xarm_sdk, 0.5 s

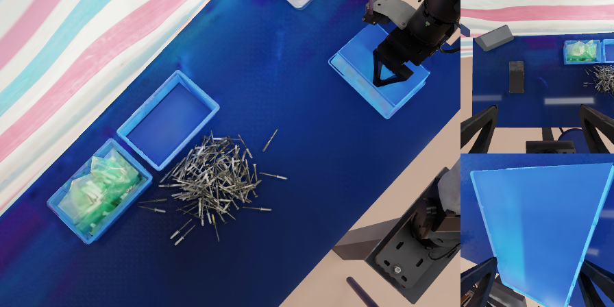R 216 -396 45, -2 39 -92, -4 -92 -39, 86. L 273 274 318, 48 0 -88, -2 -100 -1, 90. Camera 196 29 959, 13 -14 -98, -73 -68 0
right.set_servo_cartesian([216.3, -396.5, 45.3, -156.8, 2.0, -1.9])
right.set_gripper_position(815)
left.set_servo_cartesian([272.8, 273.9, 318.0, -179.1, -28.9, -1.5])
left.set_gripper_position(850)

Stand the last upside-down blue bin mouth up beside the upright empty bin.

right.set_servo_cartesian([224.8, -385.9, 46.7, -172.1, 0.6, -2.3])
right.set_gripper_position(820)
